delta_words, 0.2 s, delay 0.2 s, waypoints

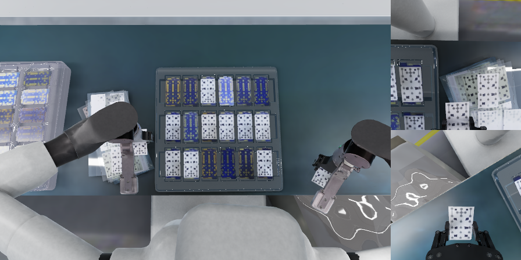R 365 1057 74, 0 99 -15, -85 8 52, 43. L -166 1084 166, 0 100 -1, -100 0 -5, 43. Camera 1137, 0 98 18, 100 0 0

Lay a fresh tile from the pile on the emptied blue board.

R right 44 down 2 near 46 tipnear 1 cw 4 close 6 L right 32 up 2 away 18 ccw 2 close 7
